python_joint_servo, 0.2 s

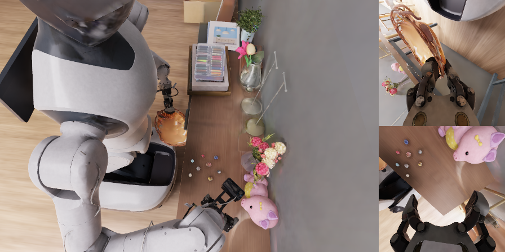R joints -81 -46 90 -118 -35 -28 86, 375 -272 200, 30 31 -90, 77 -64 3, 121. L joints 117 -60 -85 -71 -155 37 37, 86 272 -88, 22 -66 -72, -8 72 -69, 8. Camera 270 -334 972, -5 44 -90, 99 11 0
right.servo_j([-1.415, -0.800, 1.567, -2.057, -0.611, -0.492, 1.506])
right.gripper.move(0.121)
left.servo_j([2.041, -1.052, -1.480, -1.248, -2.704, 0.645, 0.640])
left.gripper.move(0.008)

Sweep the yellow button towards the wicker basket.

right.servo_j([-1.188, -0.655, 1.204, -2.013, -0.519, -0.483, 1.532])
left.servo_j([1.993, -1.112, -1.429, -1.350, -2.667, 0.514, 0.679])
left.gripper.move(0.000)
